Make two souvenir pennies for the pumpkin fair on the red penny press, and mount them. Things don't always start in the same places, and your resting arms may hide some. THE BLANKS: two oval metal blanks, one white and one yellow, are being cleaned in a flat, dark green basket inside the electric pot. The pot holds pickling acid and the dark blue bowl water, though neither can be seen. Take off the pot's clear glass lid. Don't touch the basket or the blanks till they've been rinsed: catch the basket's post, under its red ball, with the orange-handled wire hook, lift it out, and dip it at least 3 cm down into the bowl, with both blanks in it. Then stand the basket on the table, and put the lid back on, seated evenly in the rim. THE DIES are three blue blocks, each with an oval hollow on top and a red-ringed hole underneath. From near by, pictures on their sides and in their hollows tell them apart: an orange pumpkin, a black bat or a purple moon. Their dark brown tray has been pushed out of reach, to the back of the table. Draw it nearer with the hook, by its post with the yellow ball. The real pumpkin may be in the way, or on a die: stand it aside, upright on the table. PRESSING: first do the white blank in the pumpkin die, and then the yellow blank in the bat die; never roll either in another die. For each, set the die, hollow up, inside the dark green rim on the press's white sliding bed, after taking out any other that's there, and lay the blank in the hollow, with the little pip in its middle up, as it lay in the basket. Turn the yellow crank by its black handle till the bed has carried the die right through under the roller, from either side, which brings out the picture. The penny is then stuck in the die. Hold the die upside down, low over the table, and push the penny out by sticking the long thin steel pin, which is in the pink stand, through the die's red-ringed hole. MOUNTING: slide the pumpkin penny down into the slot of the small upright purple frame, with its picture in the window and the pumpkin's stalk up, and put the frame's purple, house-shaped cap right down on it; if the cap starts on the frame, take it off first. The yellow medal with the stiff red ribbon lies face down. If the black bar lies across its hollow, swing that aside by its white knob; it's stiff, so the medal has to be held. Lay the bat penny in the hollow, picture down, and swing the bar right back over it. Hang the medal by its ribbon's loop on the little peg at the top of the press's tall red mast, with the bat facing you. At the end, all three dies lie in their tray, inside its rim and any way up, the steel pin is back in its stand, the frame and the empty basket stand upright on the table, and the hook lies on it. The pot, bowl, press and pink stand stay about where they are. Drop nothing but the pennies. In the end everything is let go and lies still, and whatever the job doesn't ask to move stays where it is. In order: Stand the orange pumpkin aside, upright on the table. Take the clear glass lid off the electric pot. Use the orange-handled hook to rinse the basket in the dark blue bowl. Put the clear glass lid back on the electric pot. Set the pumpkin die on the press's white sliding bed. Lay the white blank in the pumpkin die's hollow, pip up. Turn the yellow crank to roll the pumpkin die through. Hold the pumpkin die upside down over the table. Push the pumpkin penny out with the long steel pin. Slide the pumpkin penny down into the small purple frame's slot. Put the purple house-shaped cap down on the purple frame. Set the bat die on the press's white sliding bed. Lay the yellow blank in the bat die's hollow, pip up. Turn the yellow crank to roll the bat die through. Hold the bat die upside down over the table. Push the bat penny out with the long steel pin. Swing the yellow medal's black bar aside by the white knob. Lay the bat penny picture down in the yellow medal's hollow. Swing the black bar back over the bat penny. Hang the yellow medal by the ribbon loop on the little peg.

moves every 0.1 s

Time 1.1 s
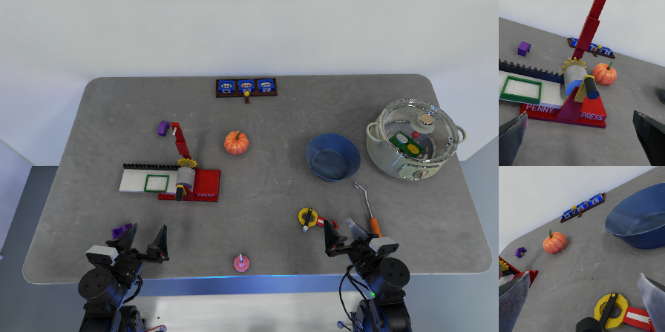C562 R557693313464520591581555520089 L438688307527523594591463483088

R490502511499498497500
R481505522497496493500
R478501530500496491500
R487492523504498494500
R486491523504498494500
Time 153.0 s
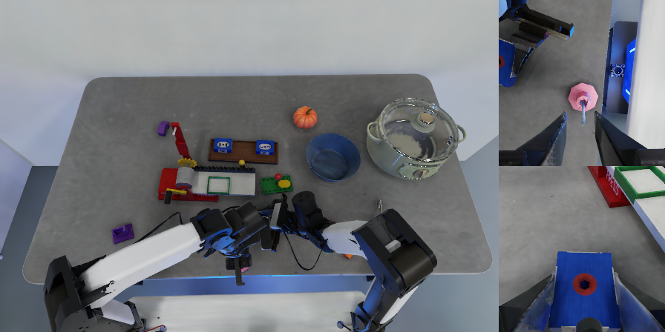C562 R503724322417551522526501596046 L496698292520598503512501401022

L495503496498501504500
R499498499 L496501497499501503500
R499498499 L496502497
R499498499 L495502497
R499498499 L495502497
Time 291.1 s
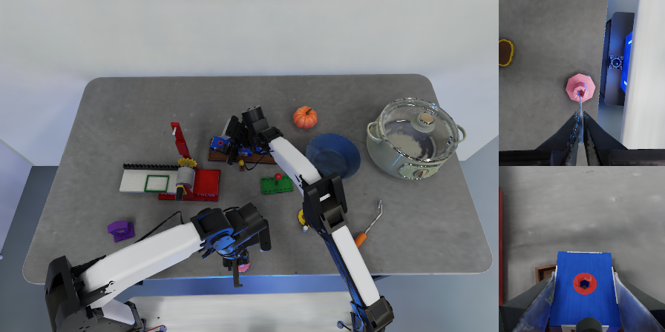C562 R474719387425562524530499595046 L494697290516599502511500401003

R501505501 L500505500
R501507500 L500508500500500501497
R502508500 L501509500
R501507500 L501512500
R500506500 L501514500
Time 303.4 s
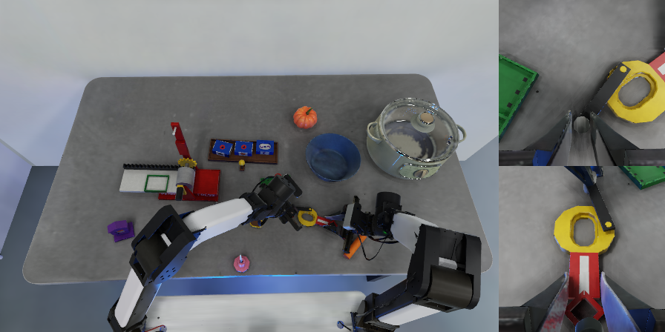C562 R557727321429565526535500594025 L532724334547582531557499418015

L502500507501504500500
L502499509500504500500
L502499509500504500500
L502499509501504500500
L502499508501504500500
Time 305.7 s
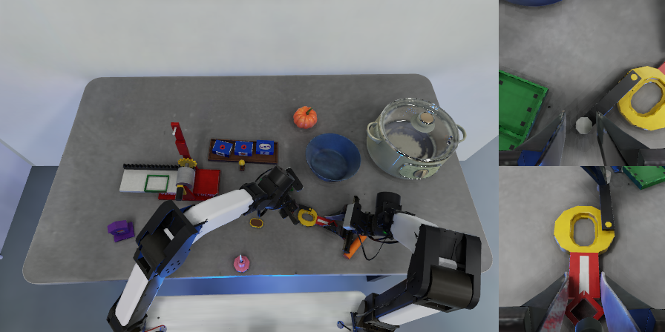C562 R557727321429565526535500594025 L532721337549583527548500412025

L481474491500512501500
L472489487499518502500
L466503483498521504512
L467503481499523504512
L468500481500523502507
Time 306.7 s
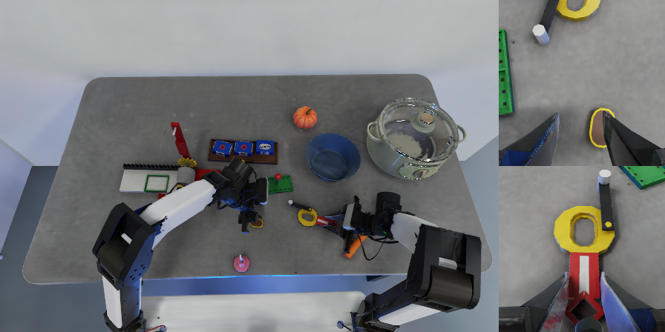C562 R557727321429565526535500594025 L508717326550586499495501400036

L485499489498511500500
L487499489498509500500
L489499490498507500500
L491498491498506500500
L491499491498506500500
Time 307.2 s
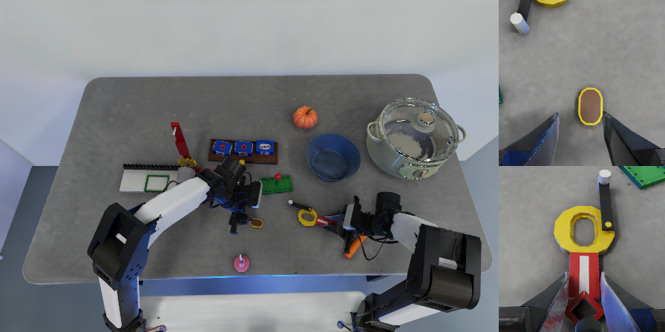C562 R557727321429565526535500594025 L503718324549587493483501401036

L492499491498506500500
L496498491498504500500
L500498492
L501498493
L500498493
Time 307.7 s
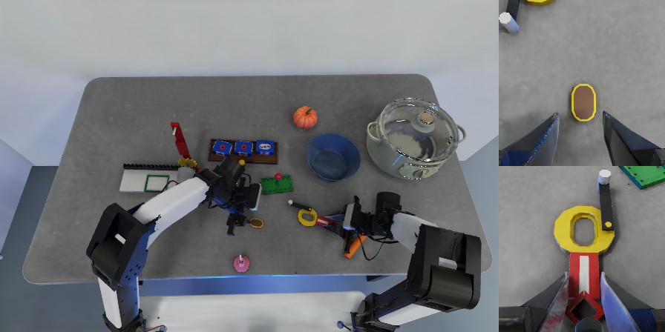C562 R557727321429565526535500594025 L502718322548587491479501402036

L500498494
L500498494
L500499496
L500499497
hold
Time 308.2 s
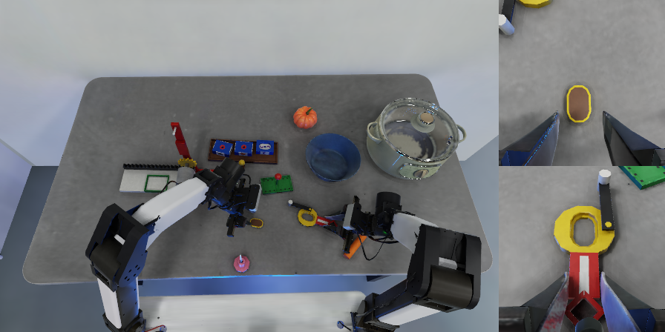C562 R557727321429566526535500594025 L502717321548587489479500402036

hold
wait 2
L504508500
L507514499
L508517500
L506513501
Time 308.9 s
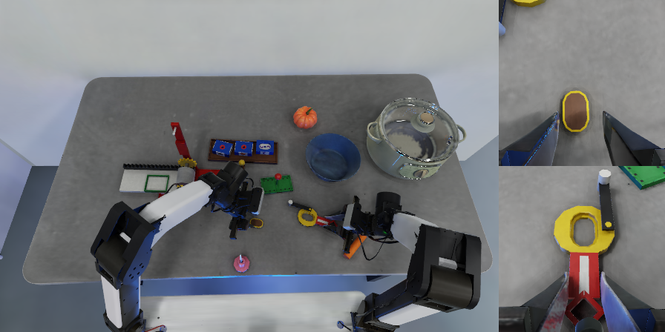C562 R557727321429566526535500594025 L504721320548587488478499402036

L505509503
L504509502
L504509502
L502507502
L501507502
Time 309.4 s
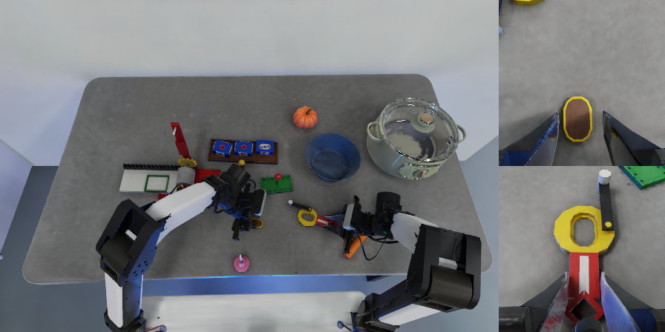C562 R557727321429566526535500594025 L505724320549587489478499402036

L500509502
L500511502
L500510502
L500506503501499500464
L500504503501499501464
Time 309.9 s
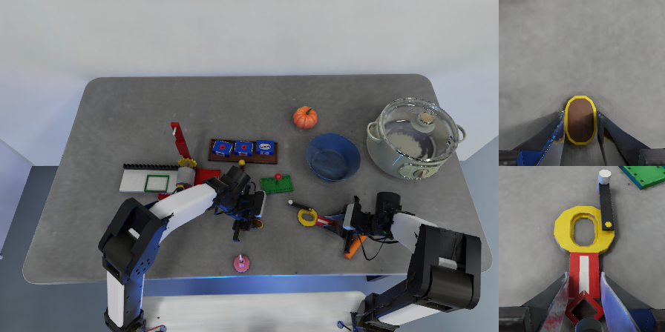C562 R557727321429566526535500594025 L505727320549586489479499402026

L500503502501499501475
L499503502501499501475
L499503502501499501475
L499503502
L499502502
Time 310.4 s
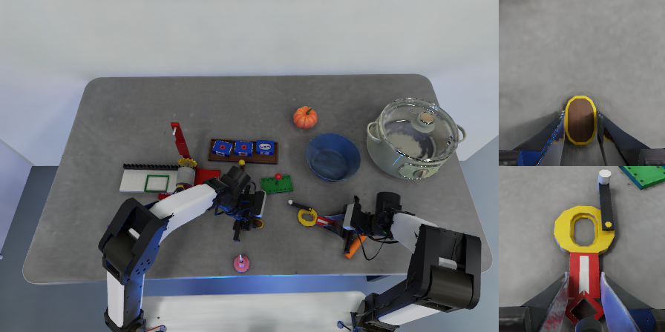C562 R557727321429566526535500594025 L506727320549586489479499402026

L499502502
L499502502
L499502501
L499502501
L499502501
L499502501
L499501501
L499501501
L499501501
L499501501
L498501501
L507485497500501499490
L516469494501502498490
L530465489501503495490
L539467486500504491490
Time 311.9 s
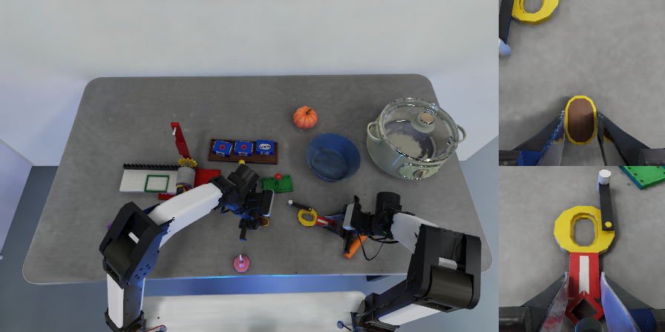C562 R557727321429566526535499594025 L511720320548587492478503403026

L540475484500504491490
L527482489499503493490
L529483490499503492490
L535481491500503491490
L540479489500505490490
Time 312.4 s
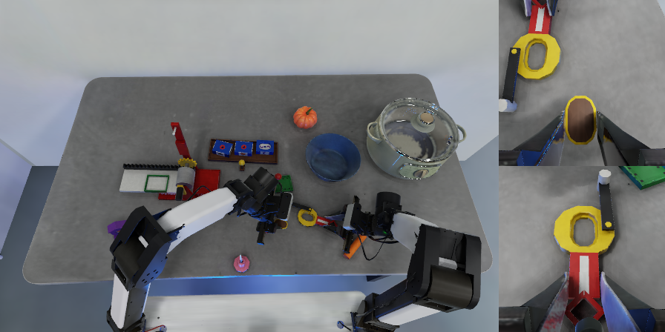C562 R557727321429566526535499594025 L525716316553585492474507404026

L540486498500505490490
L537494508500505490490
L529496507500505491490
L523496507499505491490
L519496509499505491490
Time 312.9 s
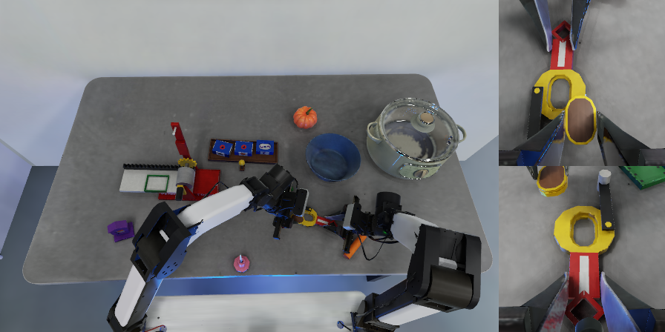C562 R557727321429566526535499594025 L536718322558581493472512405026

L517498509499505492490
L514497508499505493490
L514494504499505493490
L511493503499504493490
L510492501499504493490
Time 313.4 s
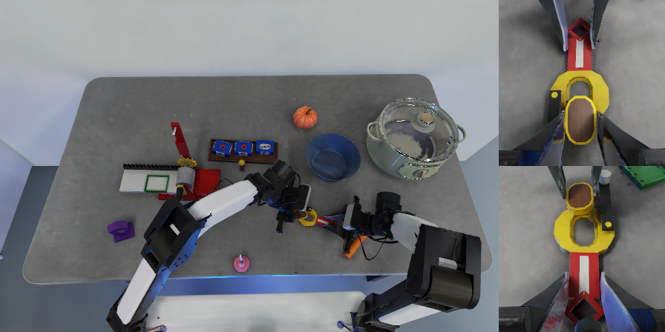C562 R557727321429566526535499594025 L539721326560580493470514405026

L511492502499504493490
L511491501499504493490
L510490497498503494490
L510489493498503494490
L510488492498503494490
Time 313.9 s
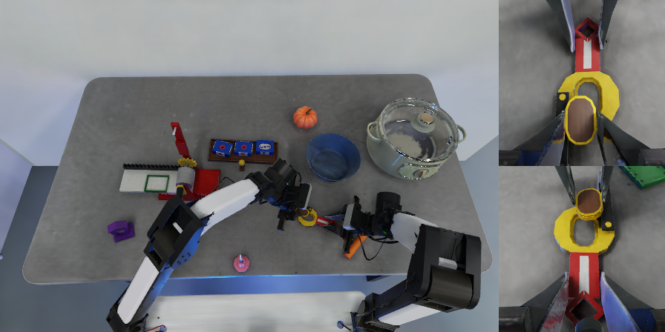C562 R557727321429566526535499594025 L541722328561579494470516406025

L509489492498503495490
L507490493497503495490
L506490494497503496490
L506489494497503495490
L505489494498503495490
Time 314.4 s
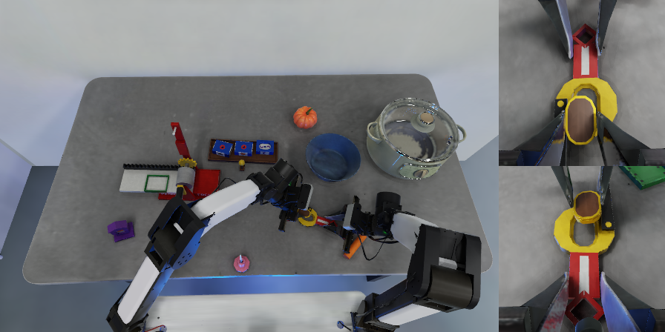C562 R557727321429566526535499594025 L542722327562578492469515406025

L504491496499502496490
L503493498
L502496499
L501498499
L501498499
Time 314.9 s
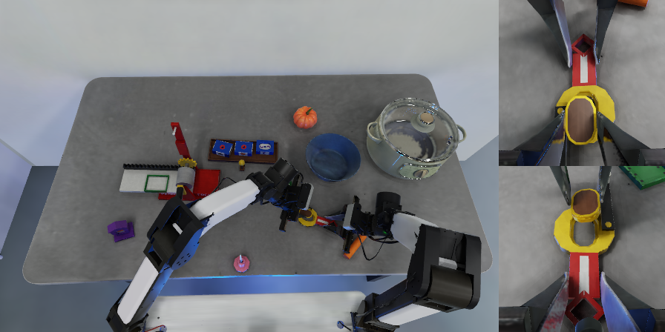C562 R557727321429566526535499594025 L542720326564576491468515406025

hold
hold
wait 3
L504504499
L508508499
L508509499
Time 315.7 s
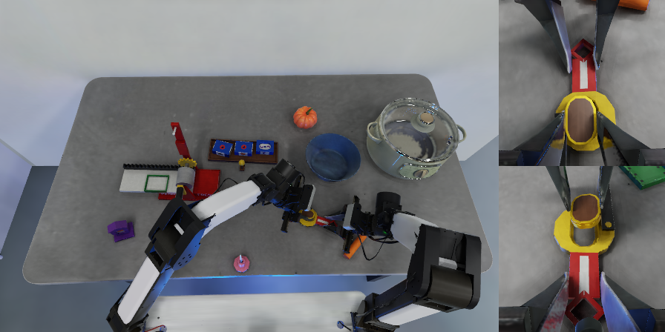C562 R557727322429566526535499594025 L544721326565576490468516407025

L505509500
L503506501
L503507502
L502509502
L501511502
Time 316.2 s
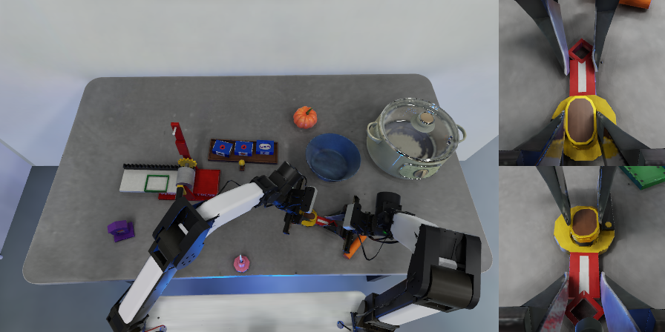C562 R557727322429566526535499594025 L546723325565575490467516407025

L500509502
L499507501
L498506500
L496505500
L494505499
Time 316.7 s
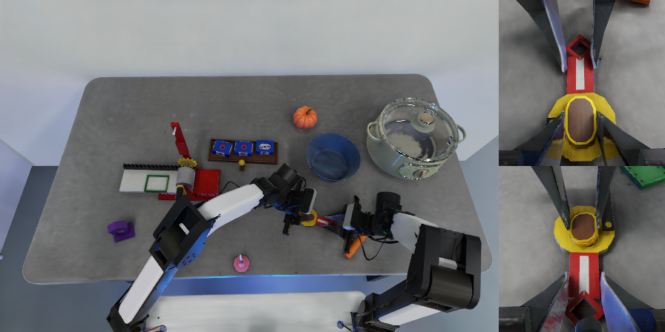C562 R557727322429566526535499594025 L545725325565575490468516407025

L496504500498499508490
L497505501495499514490
L496506499496499512490
L493509497497499508490
L495507500499499504490
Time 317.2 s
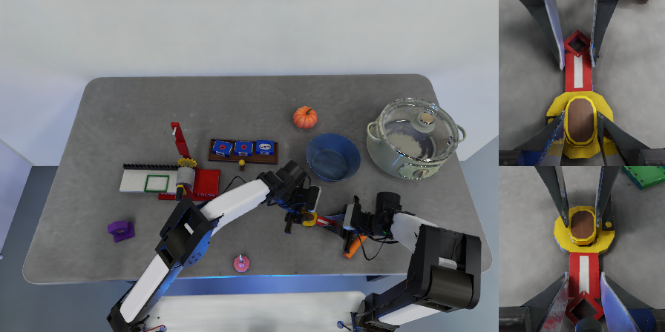C562 R557727321429566526535499594025 L545724325557581487467509406025

L497506501
L497506501
L497506501
L497505500
L498503500
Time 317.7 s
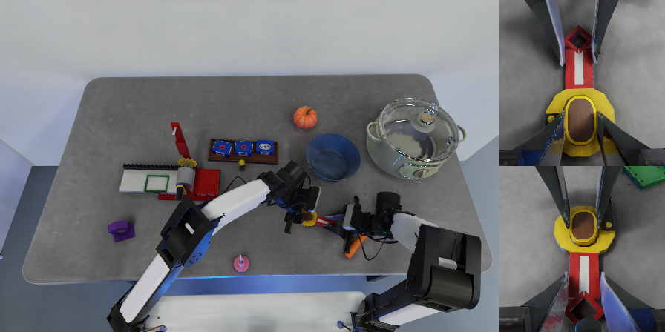C562 R557727321429566526535499594025 L545725325556582488467509406025

L499502500
hold
hold
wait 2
L499501500500500500514
L499501500500500500506
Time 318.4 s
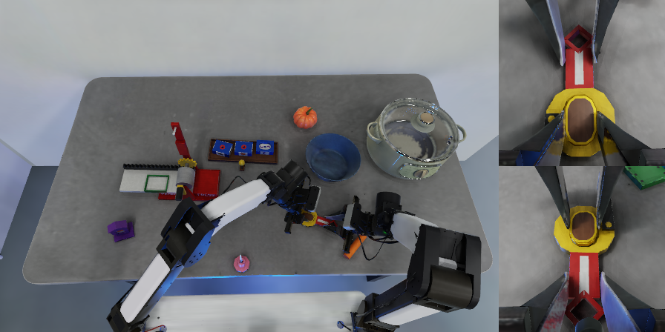C562 R557727322429566526535499594025 L545725325556582487467508406029

hold
hold
hold
hold
L498486502500497500500
L496472504500493500500
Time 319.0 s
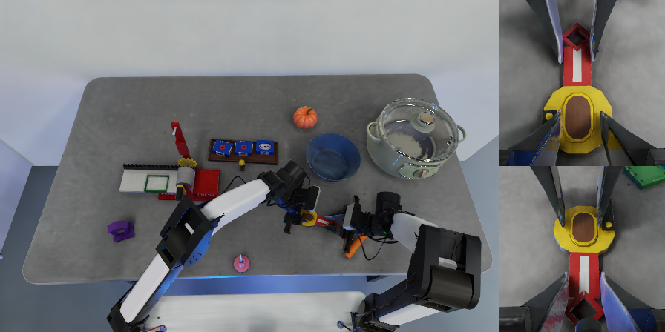C562 R557727322429566527535499594025 L543724325555583488469507405032

L493470506499486500500
L494473508498482497500
L494482509498479497508
L495483511498479497508
L496482512499479496506
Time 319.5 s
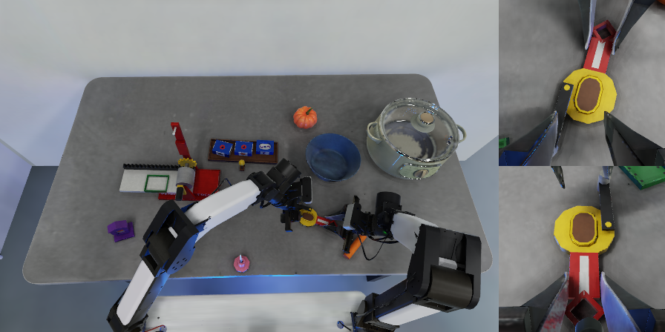C562 R557727322429566527535499594025 L538718328555584502498504400038

L495484512499479496500
L495489512499478496487
L495491512499478496486
L495493512499480496491
L497493510500483496500
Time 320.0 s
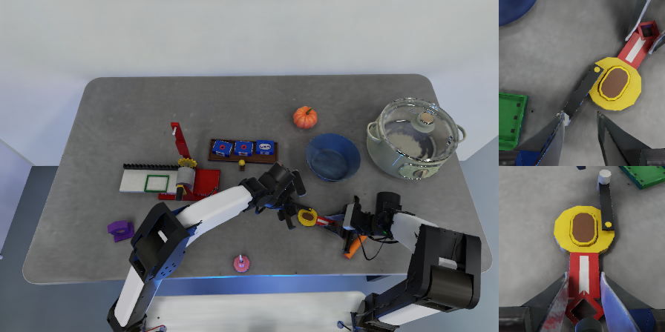C562 R557727322429566527535499594025 L533718332551584518530502405026

L499494509500486496500
L502492506501492496500
L503492505501493496500
L502492506501492496500
L501493506501491496500
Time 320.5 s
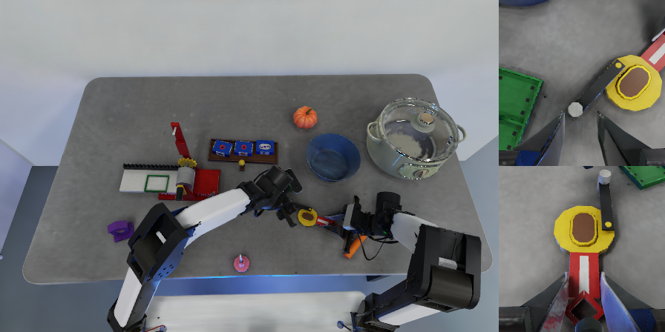C562 R557727322429566527535499594025 L530720335548584525545501411026

L501493506501491496500
L503492505501493496500
L505490503501497496500
L506489502501500496500
L507489501501501496500
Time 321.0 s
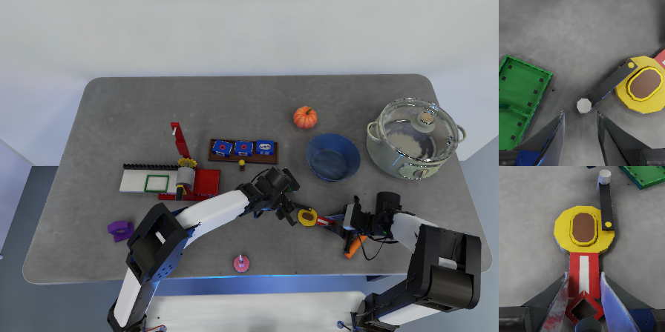C562 R557727322429566527535499594025 L529720336546584528552500415026

L506490501502500496500
L506490501502500496500
L505492501501501497500
L503496500
L503497500
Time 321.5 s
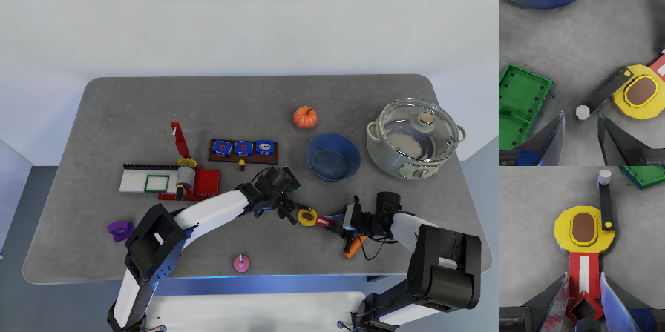C562 R557727322429566527535499594025 L530718336549582529552500415026

hold
hold
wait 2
L502505499
L503509500500499500500
L504511500
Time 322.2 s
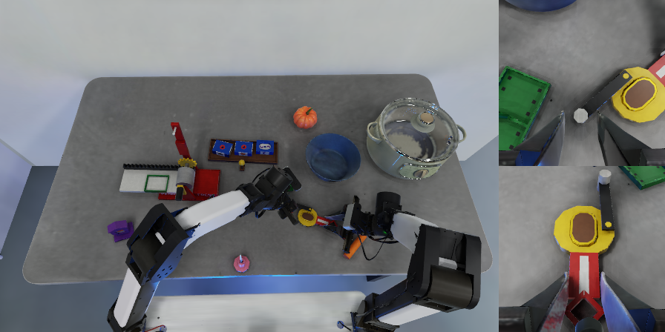C562 R557727322429566527535499594025 L531719336549582529552499414026

L503509500
L502509501
L501510501
L500511501
L500511501
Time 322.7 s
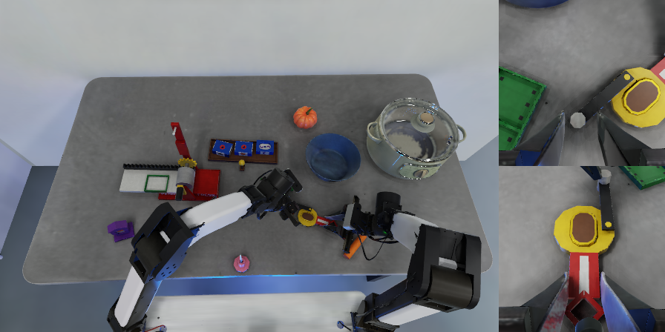C562 R557727322429566527535499594025 L533722336550582529552499414026

L500509501500499501488
L500506501500499501488
L499503501500499501493
L500502500
L500502500
L500503500
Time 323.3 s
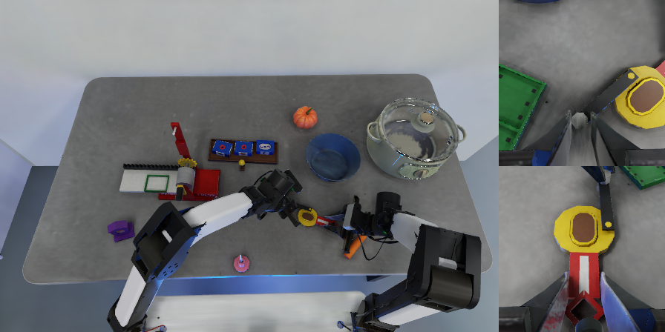C562 R557727322429566527535499594025 L532723337549582529553499415015

L500502500
hold
hold
hold
L497501490500494500500
L495501480500489500500
